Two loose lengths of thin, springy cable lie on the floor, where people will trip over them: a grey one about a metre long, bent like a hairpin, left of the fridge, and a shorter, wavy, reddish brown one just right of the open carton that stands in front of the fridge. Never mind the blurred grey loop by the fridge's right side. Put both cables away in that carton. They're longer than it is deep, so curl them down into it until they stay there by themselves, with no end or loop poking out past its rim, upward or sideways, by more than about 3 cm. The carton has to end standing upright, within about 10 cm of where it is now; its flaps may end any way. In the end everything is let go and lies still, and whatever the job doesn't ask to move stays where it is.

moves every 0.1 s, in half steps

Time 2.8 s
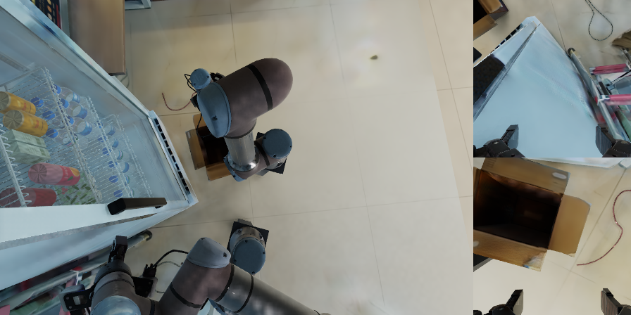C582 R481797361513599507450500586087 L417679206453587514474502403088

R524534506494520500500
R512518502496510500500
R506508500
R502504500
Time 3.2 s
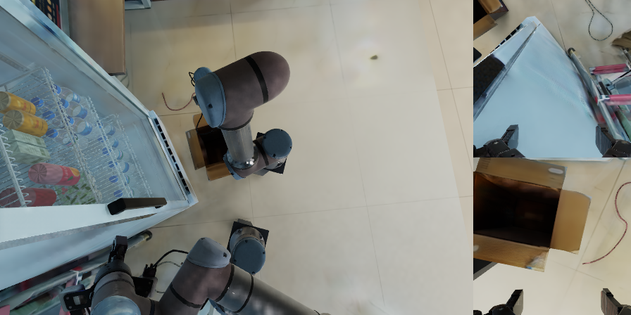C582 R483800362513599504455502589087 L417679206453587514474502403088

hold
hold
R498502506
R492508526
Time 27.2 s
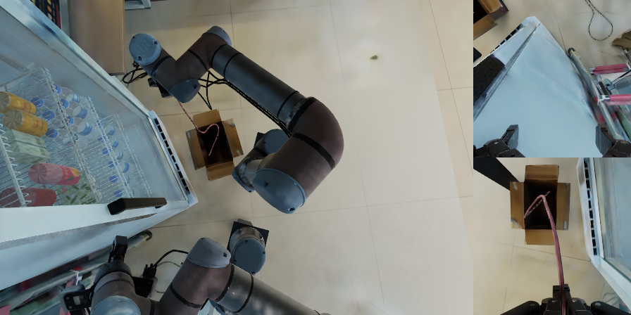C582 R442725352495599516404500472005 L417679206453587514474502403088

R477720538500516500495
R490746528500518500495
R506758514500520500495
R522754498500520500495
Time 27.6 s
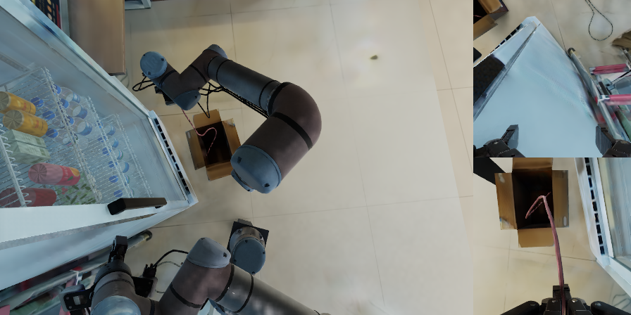C582 R440753356496599517402500479005 L417679206453587514474502403088

R536736485500520500495
R544708475500518500495
R544668471500514500495
R538622475500512500495
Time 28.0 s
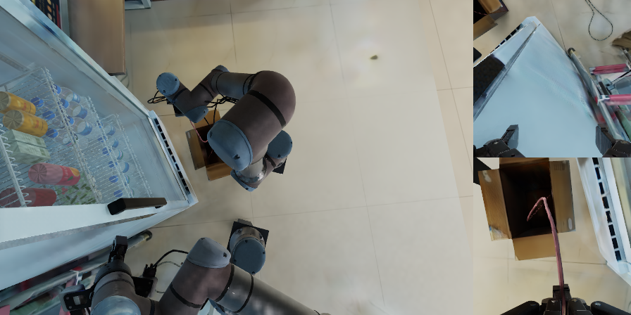C582 R444779354498599517401500486004 L417679206453587514474502403088

R526578480500508500495
R516544488
R508522494
R504510498
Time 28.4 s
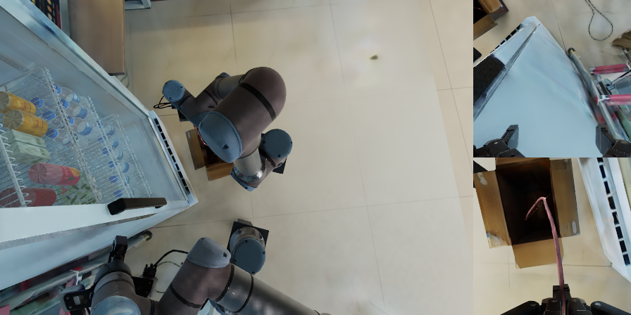C582 R447786352498599517401500489004 L417679206453587514474502403088

R502506500
hold
hold
hold
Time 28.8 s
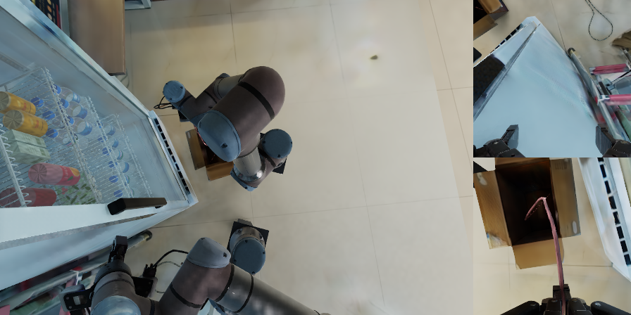C582 R447787352498599517401500489004 L417679206453587514474502403088

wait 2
R508506496500504500495
R516514492500510498495
R524520488500514498495
R530526486502518498495
R534530486502520498495
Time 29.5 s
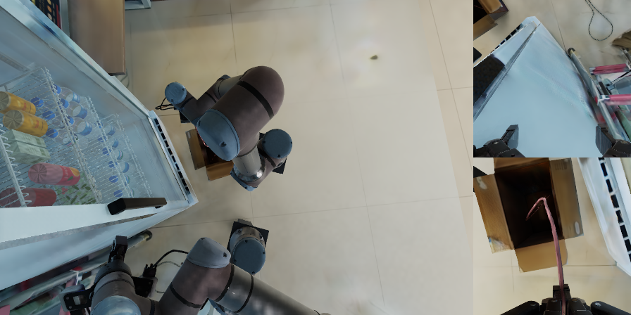C582 R450789351500599517400501494004 L417679206453587514474502403088

R536532485502522498495
R530526488502518498495
R530526486500518498495
R530526486500518498495
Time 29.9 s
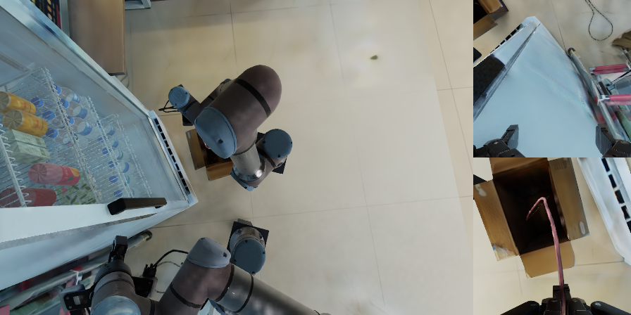C582 R453792349502598518400501503004 L417679206453587514474502403088

R532528486500520498495
R534530486500520500495
R534532484502520500495
R534532484502522498495
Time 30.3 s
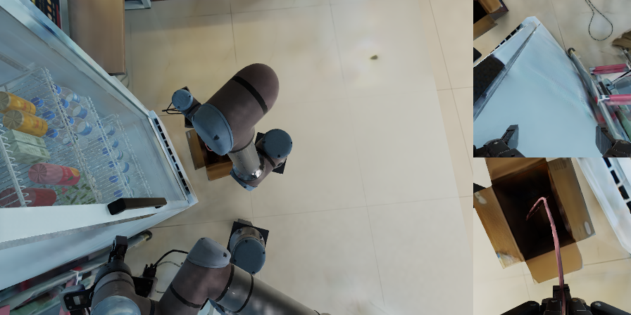C582 R457796348504598518401502511004 L417679206453587514474502403088

R528528486502518498495
R528528486502518498495
R530528486500518498495
R532528486500518498495
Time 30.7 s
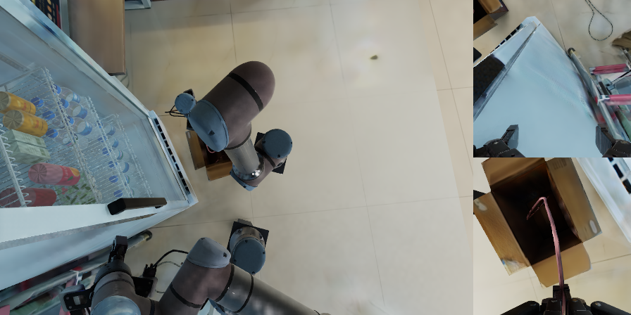C582 R461799346506598518402503519004 L417679206453587514474502403088

R534530486500520498495
R534532486502522498495
R536532485502522498495
R530526486502518500495
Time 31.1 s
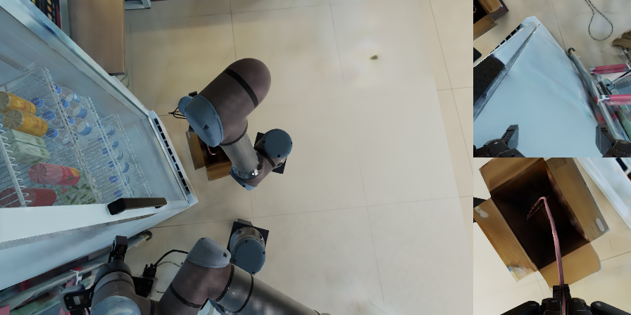C582 R465803344508598518404503527004 L417679206453587514474502403088

R530526486502518500495
R530526486500518500495
R532528486500520498495
R532530486500520498495
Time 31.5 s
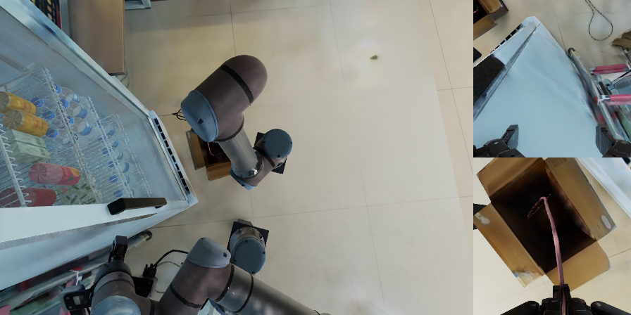C582 R469806343510598517406503534004 L417679206453587514474502403088

R534532484502522498495
R534532484502522498495
R528526488502518498495
R528526488500518498495
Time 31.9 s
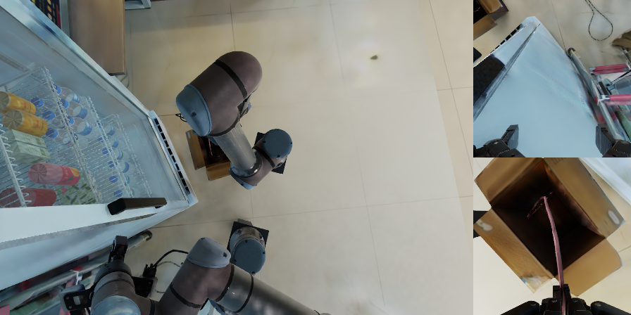C582 R472809341512598517410504542004 L417679206453587514474502403088

R530526486500518498495
R532528486500518498495
R534530484502520498495
R534532484502520498495
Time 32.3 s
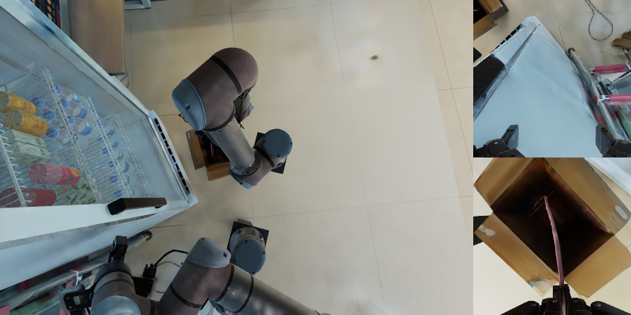C582 R476813340514598516413505549004 L417679206453587514474502403088

R536532485502522498495
R528526486502518500495
R528526486500518500495
R530526486500518500495
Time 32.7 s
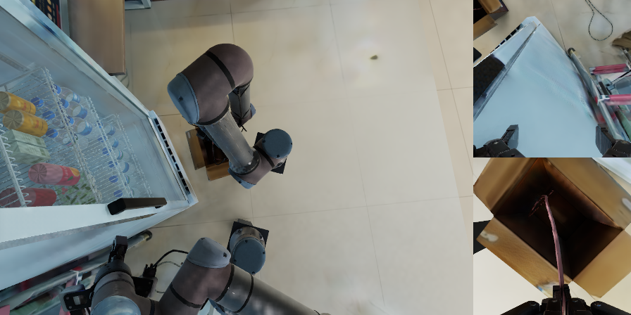C582 R480816338516597516417505556004 L417679206453587514474502403088

R532530486500520498495
R532532484502522498495
R534532484502524498495
R532530484502522498495
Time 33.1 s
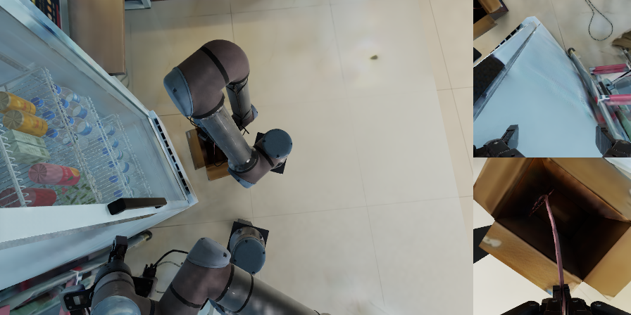C582 R484820336518597515423505563004 L417679206453587514474502403088

R528532482502532498495
R522536480502540498495
R516530484502538500495
R506530484502546500495
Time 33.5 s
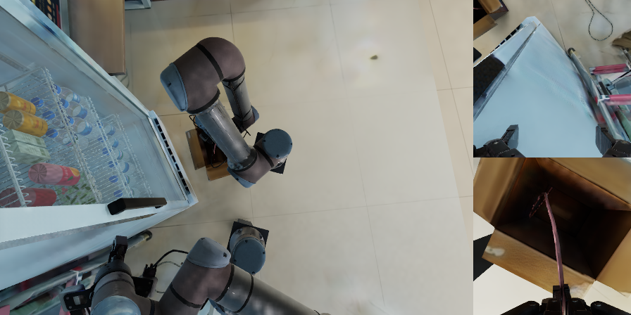C582 R487824334521597512433505574004 L417679206453587514474502403088

R496528484504552500495
R490530484504558500495
R486530480504562500495
R484530480504566500495
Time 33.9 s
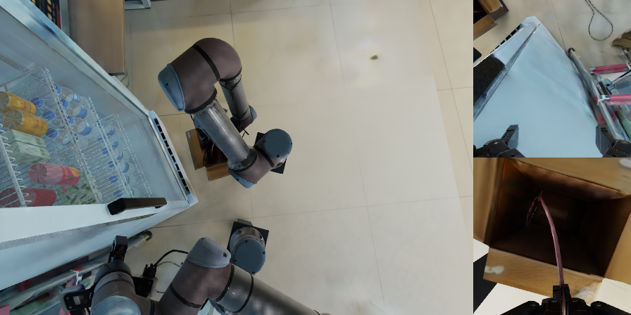C582 R486827332523597509451504587004 L417679206453587514474502403088

R482532480504566500495
R482532480504568500495
R482532480506568500495
R482532480506568500495
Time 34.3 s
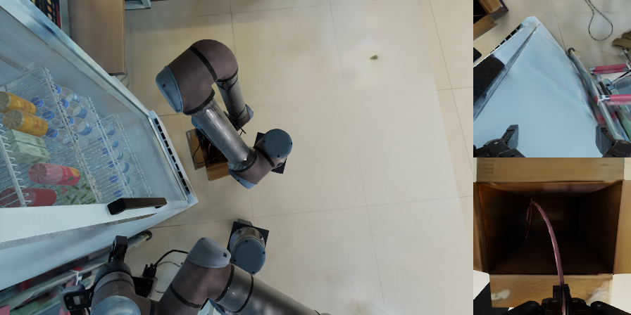C582 R484831330525597504478502597004 L417679206453587514474502403088

R482532480506568500495
R482532480504568500495
R482530480504568500495
R482530480504568500495
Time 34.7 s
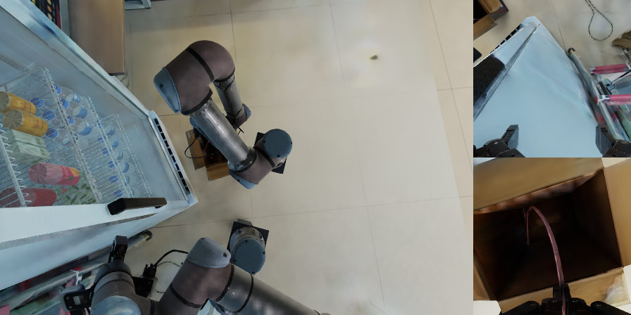C582 R482835328525597499506500600004 L417679206453587514474502403088

R482530480504568500495
R482532480504568500495
R482532480504568500495
R482532480504568500495
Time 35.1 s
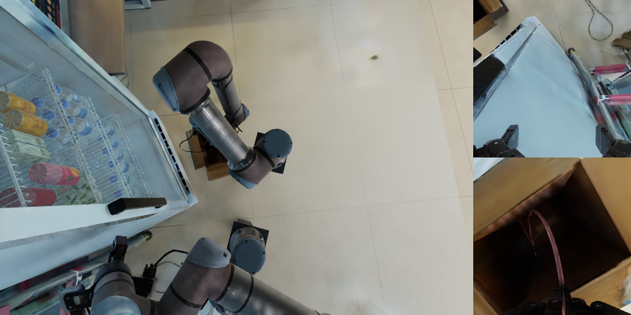C582 R480838325524597494534498594004 L417679206453587514474502403088

R482532480506568500495
R482532480506568500495
R482532482506568502495
R482532482506568502495
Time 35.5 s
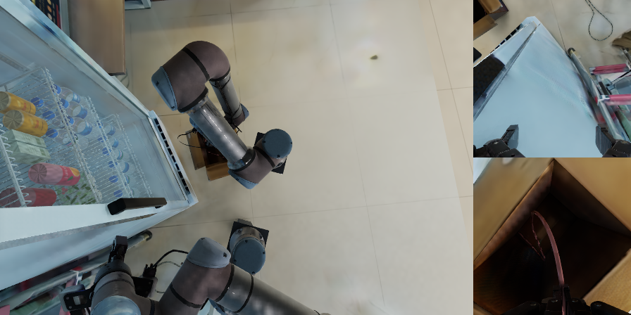C582 R478842323522597489559496581004 L417679206453587514474502403088

R482532482504568502495
R480532482504568500495
R480532482504568500495
R480534482504568500495
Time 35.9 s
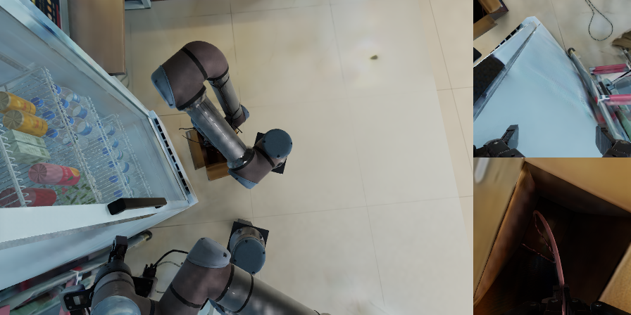C582 R476846321518597486579495561004 L417679206453587514474502403088

R482536482504566500495
R484540486504552502495
R488542488504540502495
R490546492502528504495
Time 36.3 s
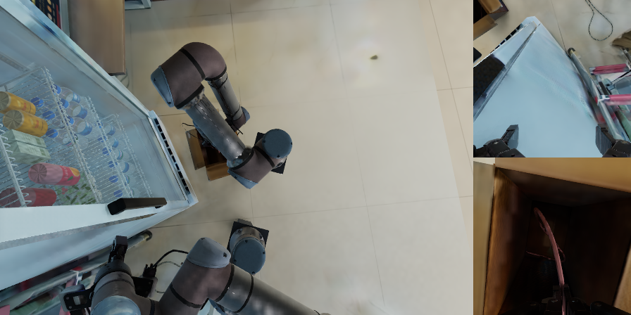C582 R474851319514598484591494541004 L417679206453587514474502403088

R494548494502520504495
R494548496502514504495
R496548496502512504495
R496548498502508502495
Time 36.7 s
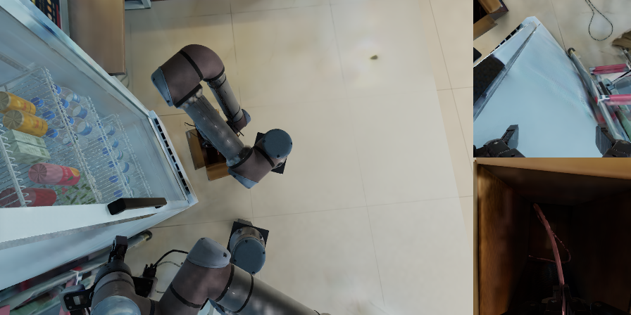C582 R474856318511598483594495534004 L417679206453587514474502403088

R496548498500508502495
R496550498500506502495
R496550498500504504495
R496550498
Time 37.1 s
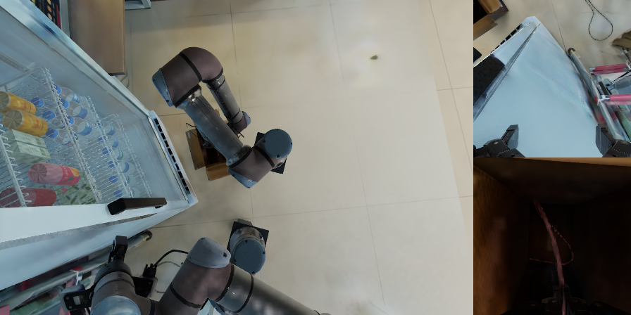C582 R473862318510598483595496532004 L417679206453587514474502403088

R496550498502504504495
R496550498
R496548498502504504495
R496544498
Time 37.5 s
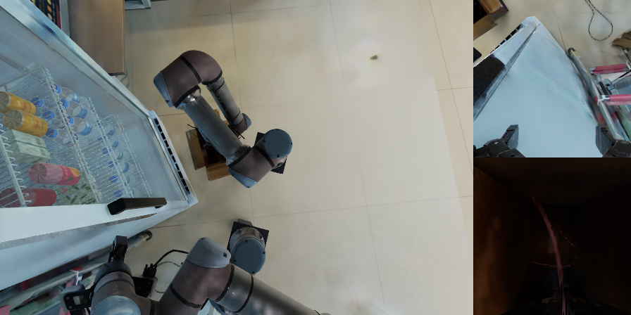C582 R473868318508598484595497531004 L417679206453587514474502403088

R498540498500504504495
R498538500
R498534500
R498532500
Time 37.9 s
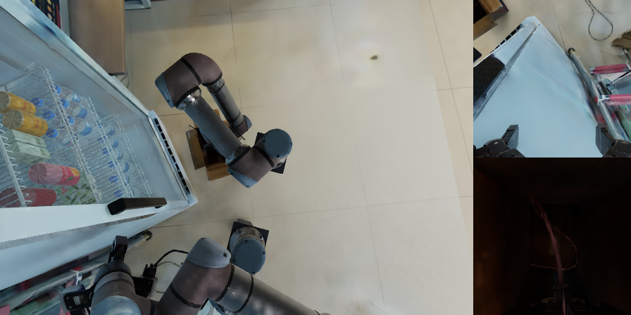C582 R473873318507598484596498529004 L417679206453587514474502403088

R498528500500502502495
R498526500
R498524500
R498520500502502502495
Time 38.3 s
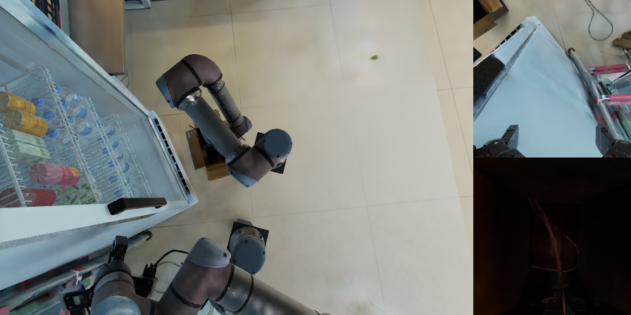C582 R473876318506598484596499529004 L417679206453587514474502403088

R498518500
R498516500
R498516498
R498514498
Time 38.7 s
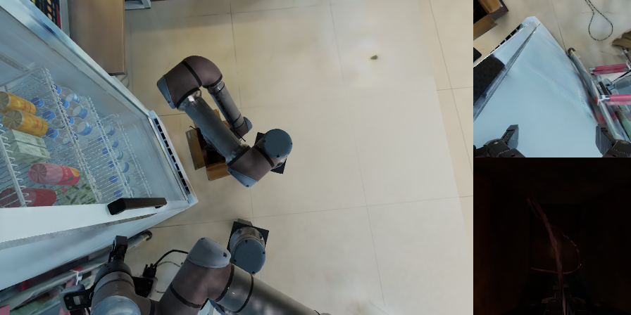C582 R473878318506599484596499528004 L417679206453587514474502403088

R498514498500502502495
R498512500
R498510500
R498510500
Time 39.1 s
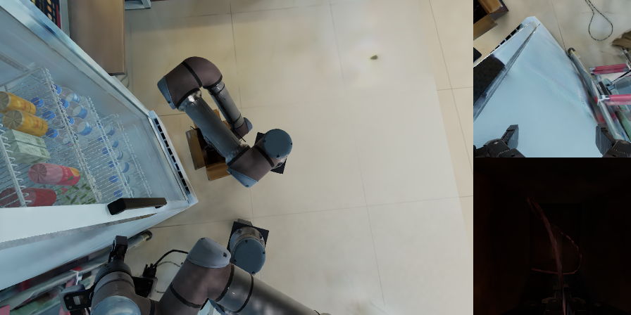C582 R473879317505599484596499527004 L417679206453587514474502403088

R498508500
R498508500
R498508500
R498508500
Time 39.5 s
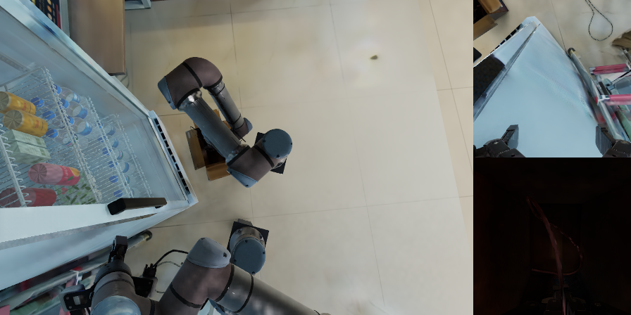C582 R473880317505599484596500527004 L417679206453587514474502403088

R498510500
R498510500
R498510500
R498508500
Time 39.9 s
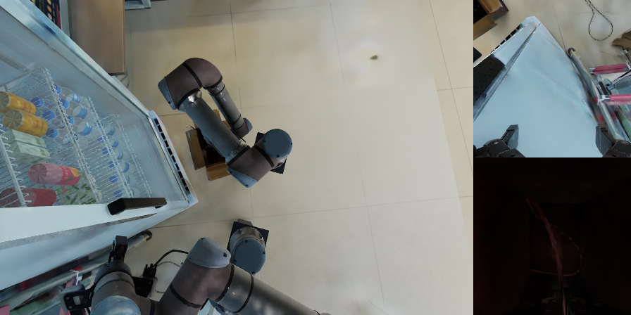C582 R472881317505599484596500527004 L417679206453587514474502403088

R498506500
hold
hold
hold
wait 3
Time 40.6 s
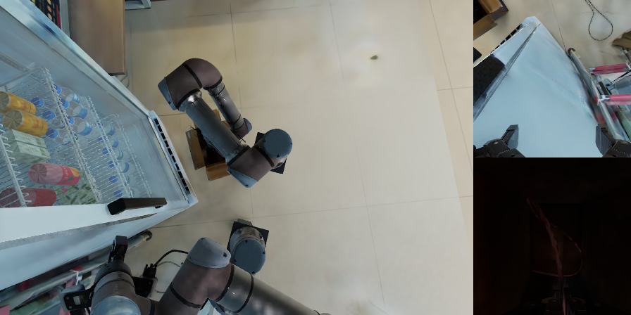C582 R472882317505599484596500527004 L417679206453587514474502403088

R500500500500502500525
R500500500500502500525
R500500500500502500525
R500500500500502500525
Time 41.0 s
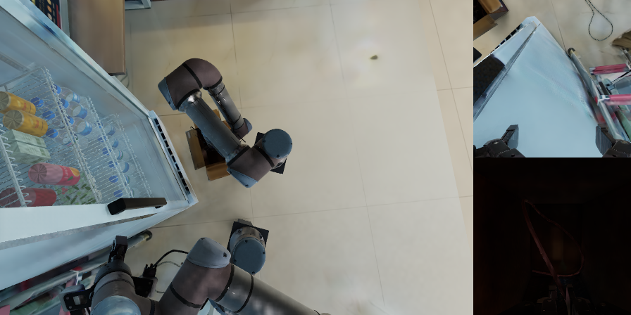C582 R472882317505599484596500527020 L417679206453587514474502403088

R502498500500500500516
R502498500
hold
hold
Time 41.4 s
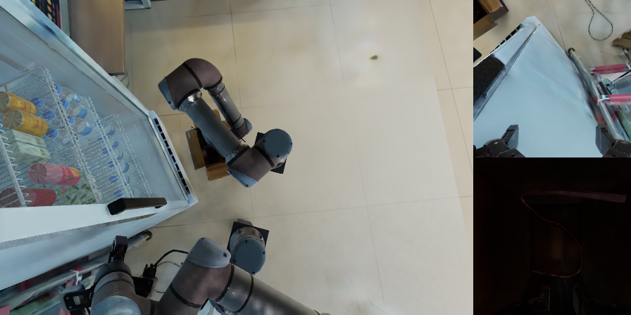C582 R472882317504599484596500526029 L417679206453587514474502403088

hold
hold
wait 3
R498454500
R498408500
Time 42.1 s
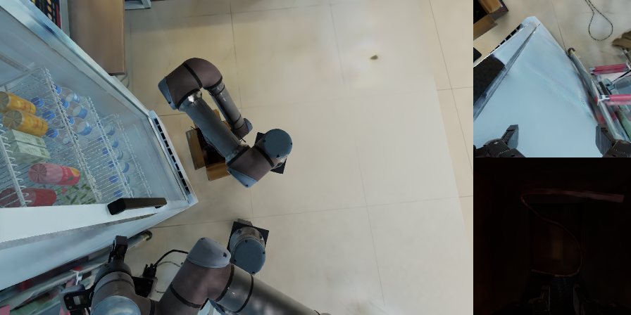C582 R472880317505599484596500527029 L417679206453587514474502403088

R498366500
R498336500
R500322498
R500314498
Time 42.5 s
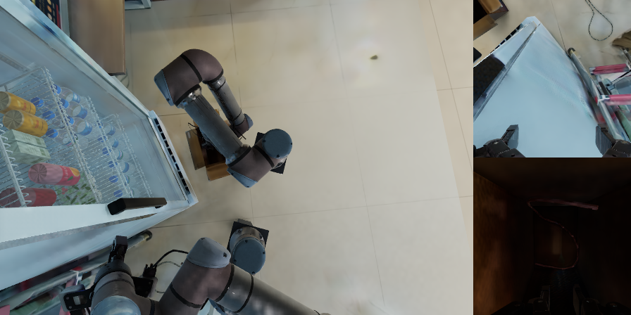C582 R472862318505599484596500527029 L417679206453587514474502403088

R502358498500500500524
R502356496500500500524
R502354496500500500524
R502338498500500500540
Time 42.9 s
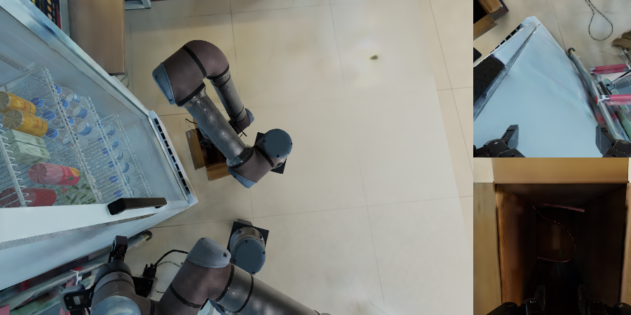C582 R472844318505599484596500527047 L417679206453587514474502403088

R502324498500500500540
R502362498500500500534
R502404496500500500534
R502446496500500500523
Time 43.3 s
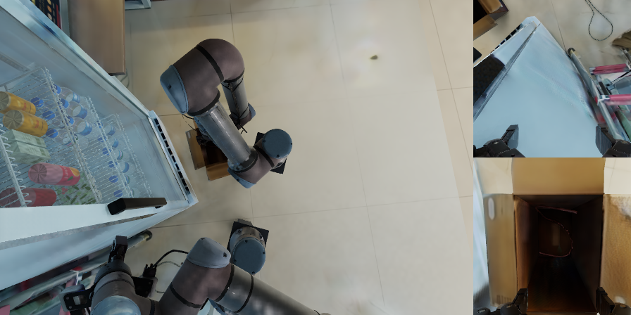C582 R472827318504599484596500527081 L417679206453587514474502403088

R502474498500500500509
R500488498
R500494500
hold
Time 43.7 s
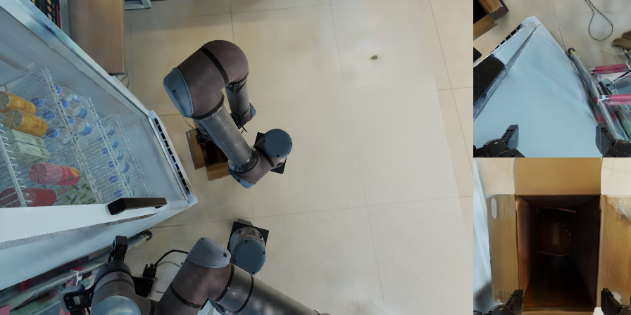C582 R472824317504599484596500527087 L417679206453587514474502403088

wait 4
R500502502
R504502512500506500500
R510500526500512500500
R517498546500520500500
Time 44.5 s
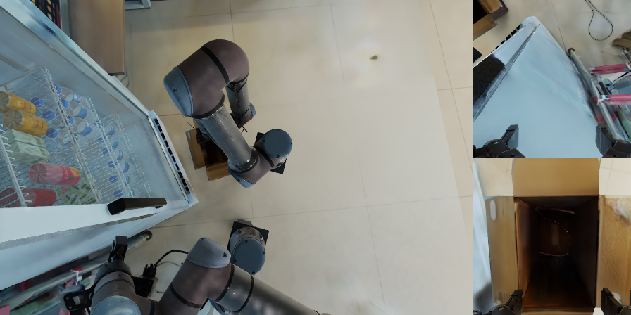C582 R473824319504599484597500525087 L417679206453587514474502403088

R525494566500528500500
R537492587500536500500
R551490603500544500500
R564488619500552500500
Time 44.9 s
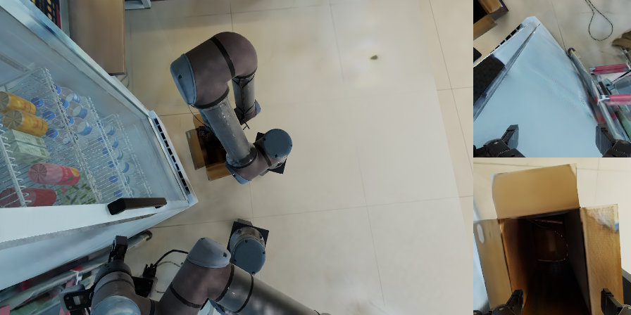C582 R477824328502599484599500511087 L417679206453587514474502403088

R580486629500560500500
R598484635500566500500
R618482640500572500500
R638482640500576500500
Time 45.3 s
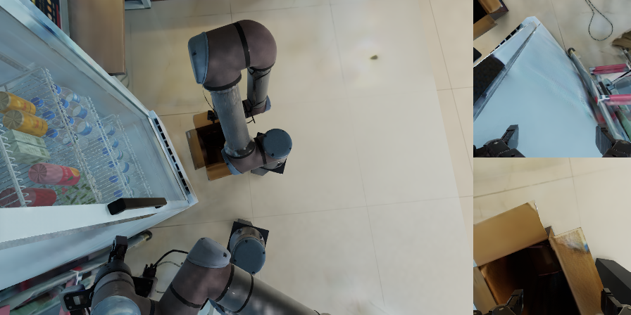C582 R487822344498599484599500485087 L417679206453587514474502403088

R658482634500580500500
R676480624500584500500
R692480613500588500500
R707480595500590500500
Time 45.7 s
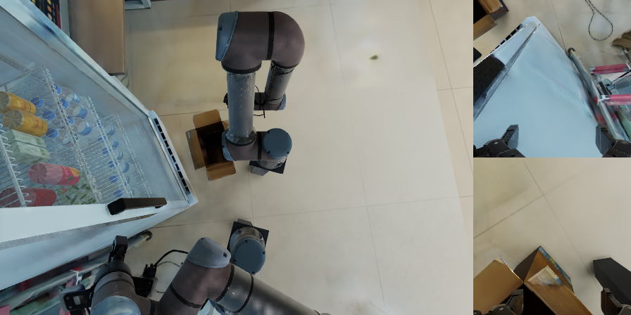C582 R507820360492599485588500452087 L417679206453587514474502403088

R719480577500592500500
R727480555500592500500
R732480533500592500500
R734478511500592500500
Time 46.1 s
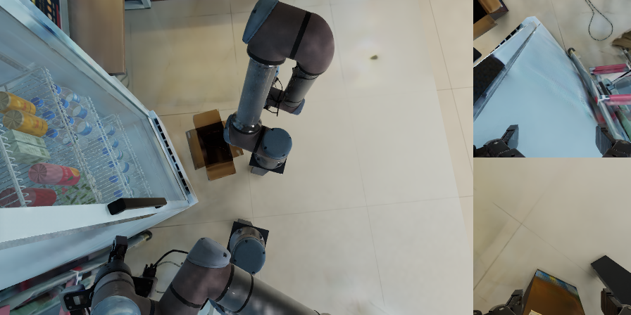C582 R534818368487599489564500423087 L417679206453587514474502403088

R730480489500590500500
R724480469500588500500
R713480451500586500500
R701480435500582500500
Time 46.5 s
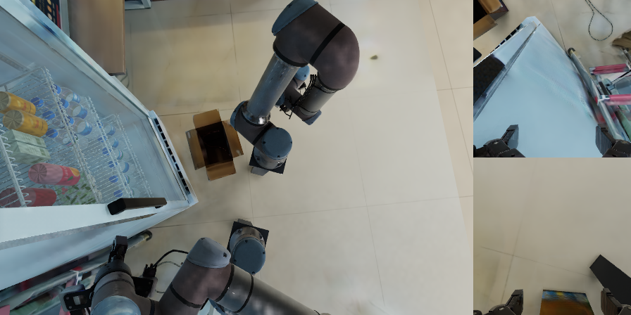C582 R561815366484599495531500405087 L417679206453587514474502403088

R685482421500578500500
R669482412500574500500
R649484406500570500500
R631486406500564500500
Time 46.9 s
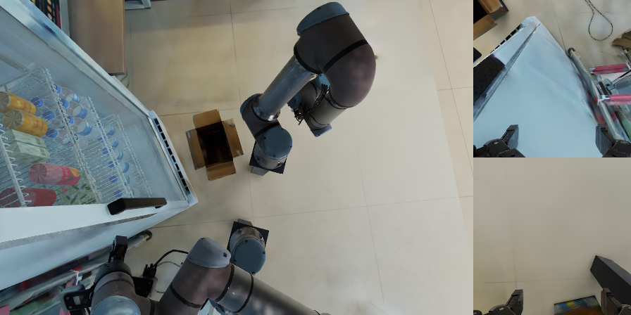C582 R582813356483599500500500400087 L417679206453587514474502403088

R611488410500556500500
R593488415500550500500
R575490425500542500500
R557492439500534500500
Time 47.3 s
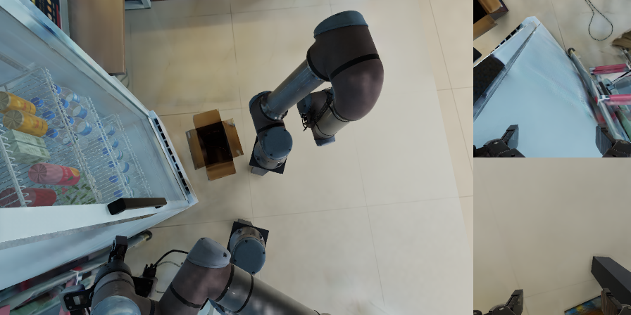C582 R594812346484599503479500402087 L417679206453587514474502403088

R541494455500524500500
R524496470500514500500
R514496484500508500500
R506498492
